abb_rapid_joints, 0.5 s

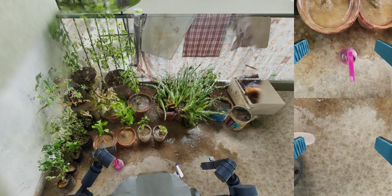R joints 107 -75 66 134 19 -127 -143, 279 -427 312, 28 3 -96, 1 -100 -3, 92. L joints -104 -93 133 -116 13 112 -49, 458 309 297, 41 5 -91, 18 -98 3, 91. Camera -45 22 1458, 66 -4 -75, -8 -100 -2
T_ROB_R: MoveAbsJ [107.4,-75.2,66.0,134.3,19.4,-127.3,-143.4], vmax, fine, tool0;
T_ROB_R: g_MoveTo 91.6;
T_ROB_L: MoveAbsJ [-103.7,-93.2,133.5,-116.1,12.5,112.0,-48.7], vmax, fine, tool0;
T_ROB_L: g_MoveTo 91.4;

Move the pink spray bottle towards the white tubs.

T_ROB_R: MoveAbsJ [107.1,-75.0,66.4,134.3,19.5,-127.0,-143.6], vmax, fine, tool0;
T_ROB_R: g_MoveTo 91.0;
T_ROB_L: MoveAbsJ [-99.2,-90.8,144.5,-104.8,9.9,104.0,-68.1], vmax, fine, tool0;
